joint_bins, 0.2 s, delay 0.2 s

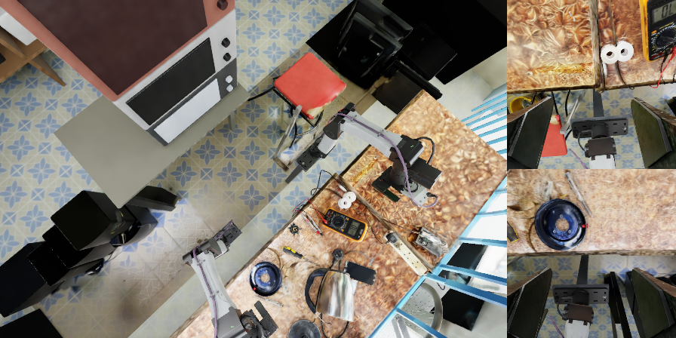R joints -11 85 109 -87 -5 -9, 273 -367 308, 46 0 -89, -1 -100 0, 87. L joints 4 84 104 -84 5 8, 276 330 294, 44 -6 -90, -9 -100 2, 86. Camera 22 -125 1271, -13 13 -98, 68 73 0

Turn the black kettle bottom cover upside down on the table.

128 128 128 128 128 128 255 87 124 107 152 128 123 193
